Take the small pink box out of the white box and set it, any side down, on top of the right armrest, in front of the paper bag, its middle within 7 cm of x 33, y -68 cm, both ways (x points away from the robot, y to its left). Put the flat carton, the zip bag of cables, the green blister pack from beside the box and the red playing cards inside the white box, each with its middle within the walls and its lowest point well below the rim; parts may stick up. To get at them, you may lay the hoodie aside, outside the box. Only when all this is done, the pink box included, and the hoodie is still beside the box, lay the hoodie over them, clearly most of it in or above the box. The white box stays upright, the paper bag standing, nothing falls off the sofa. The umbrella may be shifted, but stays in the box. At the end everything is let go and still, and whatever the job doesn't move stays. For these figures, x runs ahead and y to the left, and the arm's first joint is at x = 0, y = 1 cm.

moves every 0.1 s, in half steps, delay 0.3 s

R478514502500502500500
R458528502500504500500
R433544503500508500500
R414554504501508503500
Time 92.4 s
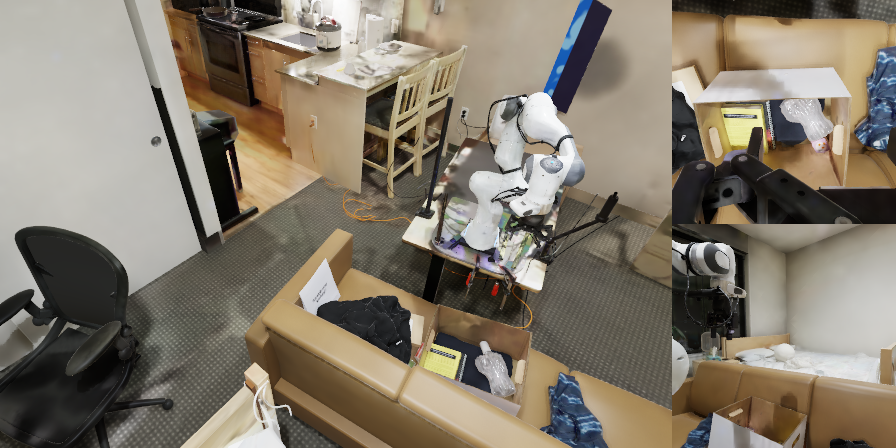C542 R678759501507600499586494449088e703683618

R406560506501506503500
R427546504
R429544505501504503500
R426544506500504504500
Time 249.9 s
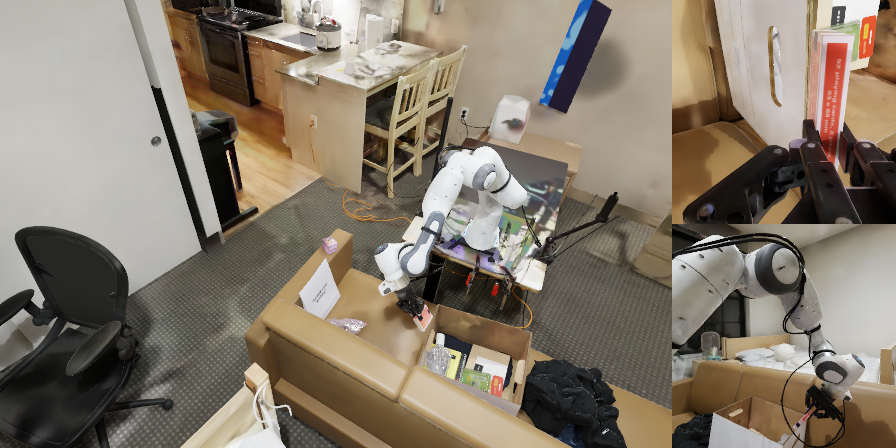C542 R592844480547580462566440455018e632711557

R579478501516492504490
R582478494516494504490
R569480498515494506490
R571480495514494508490
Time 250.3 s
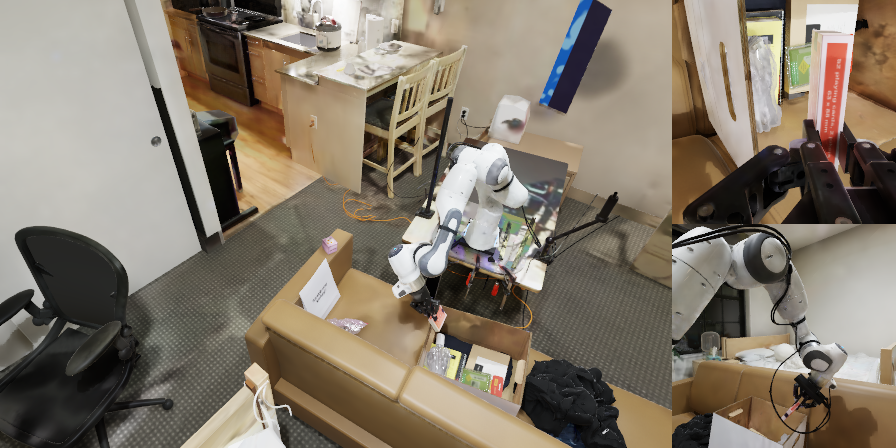C542 R605838475549581469568442456018e640705554

R572480493516494508490
R579478488516494508490
R566480495513494509490
R569486494513494509490
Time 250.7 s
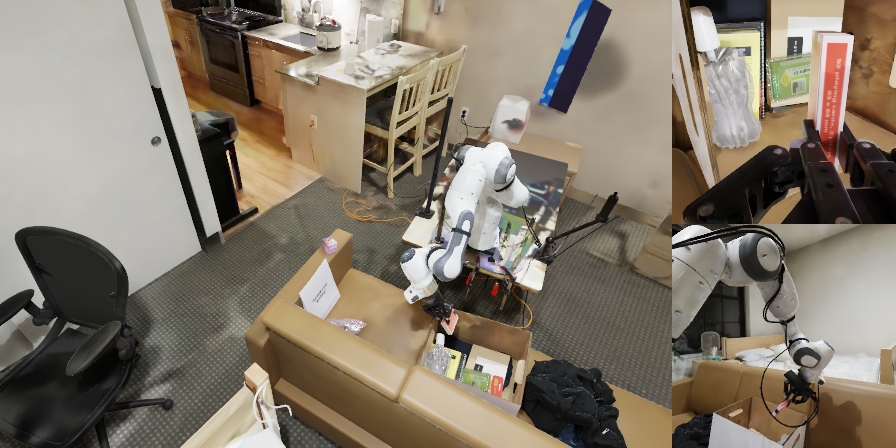C542 R616837470550582474570443456018e644703552

R571492495515494510490
R577496491516492508490
R564496495514494508490
R562506494513496509490
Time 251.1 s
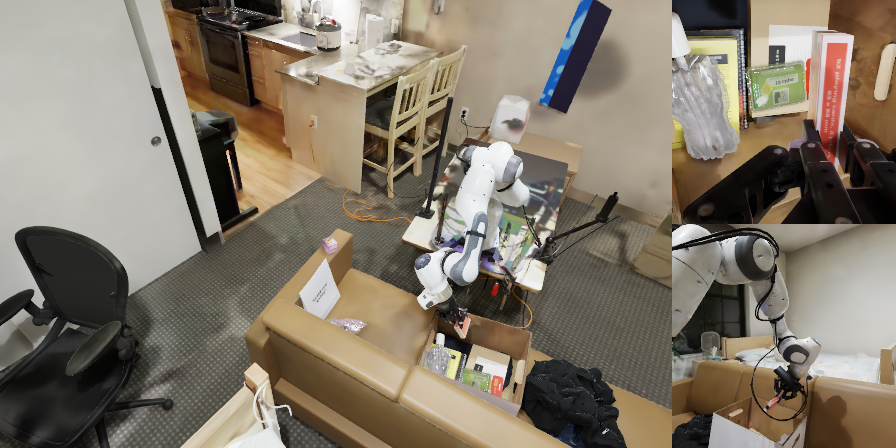C542 R627835464550584478572446457018e649702550

R562518494513496509490
R567530493513496509490
R555528495511496508490
R550544495510498507490
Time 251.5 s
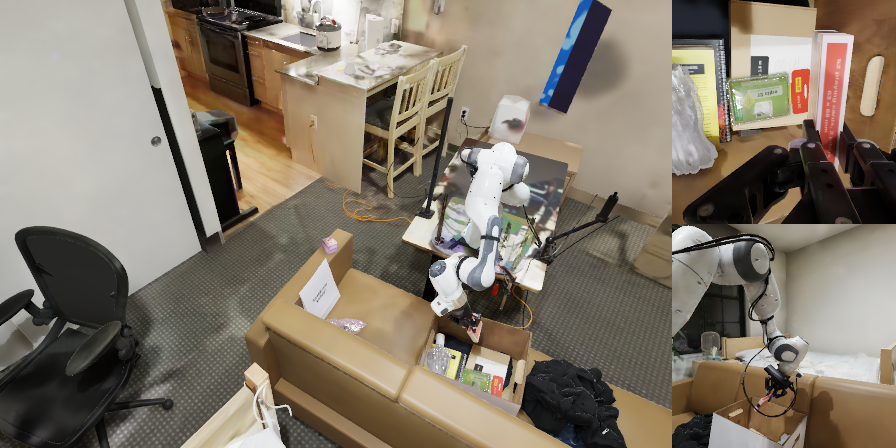C542 R639836460550585484574448458018e653702547

R548558496508500506490
R548570496506500506490
R539560498504500505490
R538566497504502505490
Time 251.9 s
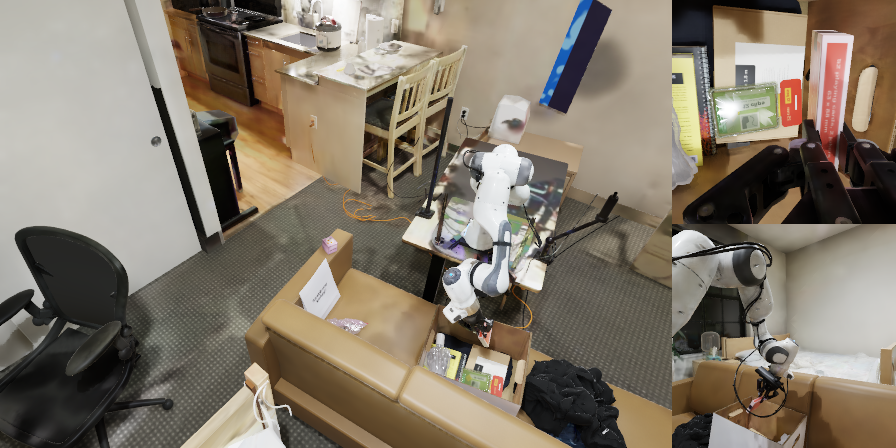C542 R649840456549586487576451458018e656703543

R536570496
R538576493
R532564495
R532568490
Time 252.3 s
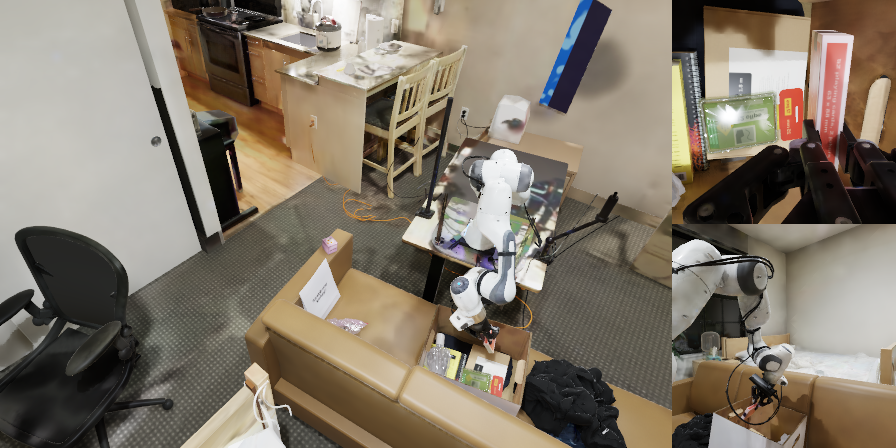C542 R656850455548587489577452459018e655708539

R533572486
R536578483
R529568484
R531572485
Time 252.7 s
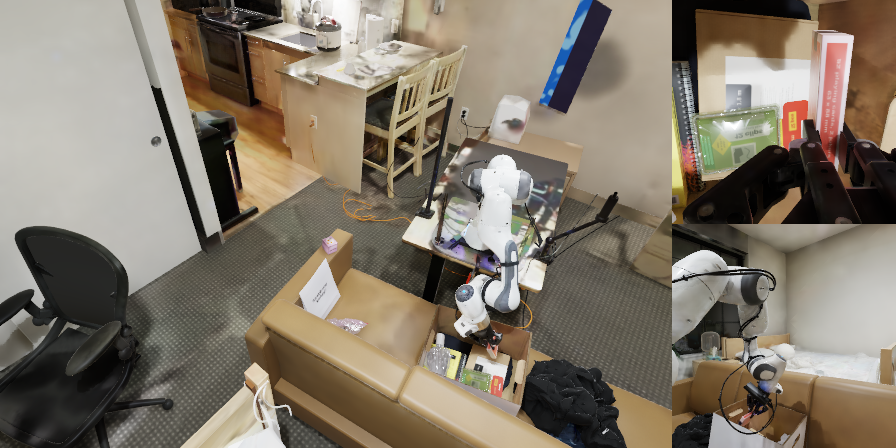C542 R662861455547588489578453458018e655714534

R529576484
R522556484
R521558486
R518558487
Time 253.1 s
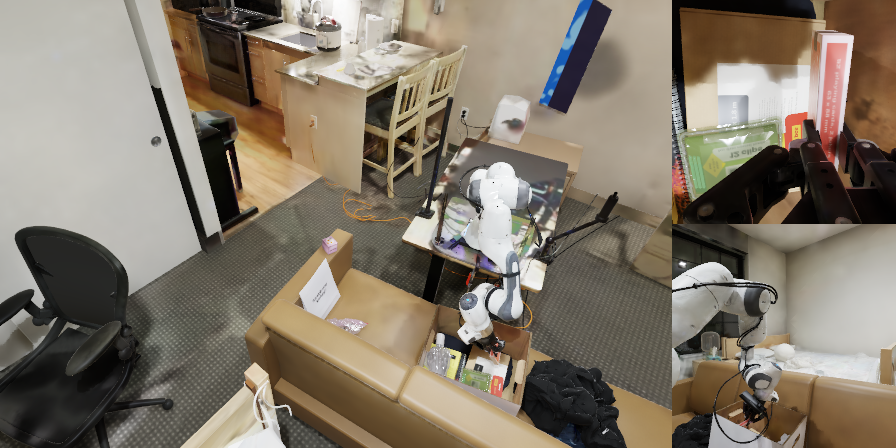C542 R667872454547588490577454457018e654721529

R513544489
R506544492
R500542496
R497534496
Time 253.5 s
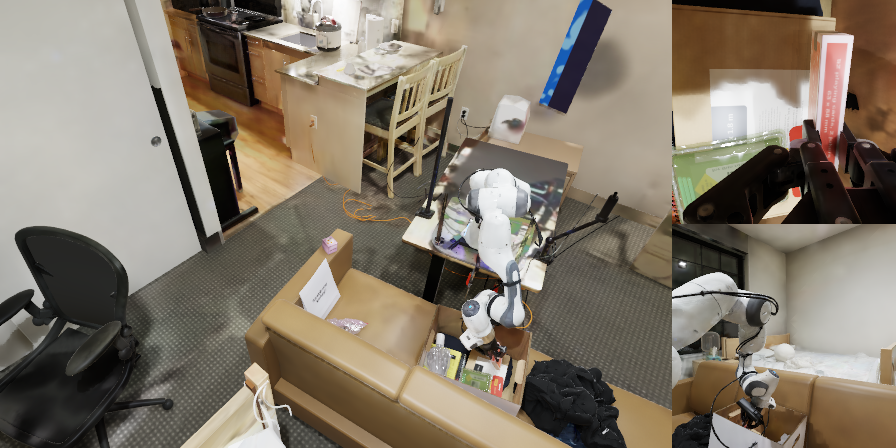C542 R671881454547588490577454456018e654728526

R496526498497498501514
R495520497497498501507
R492518498497498501525
R491518500497498501518
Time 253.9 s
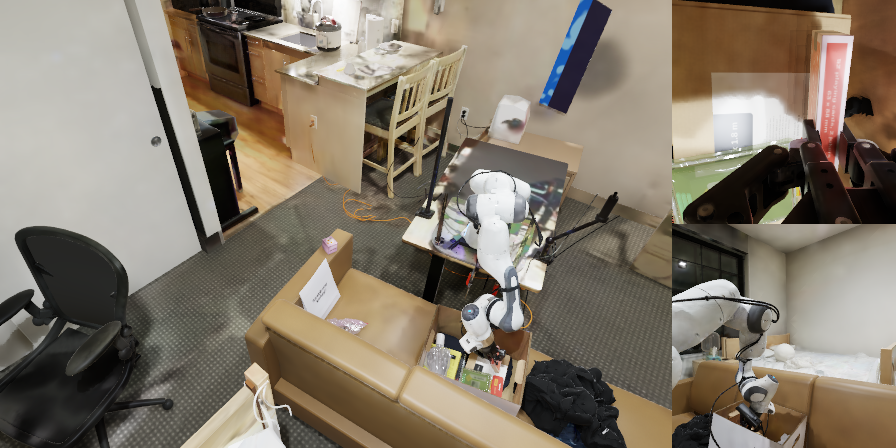C542 R671887454547588490577454456018e653733524

R489520503497498501516
R488522505497500501506
R487522507
R488520505
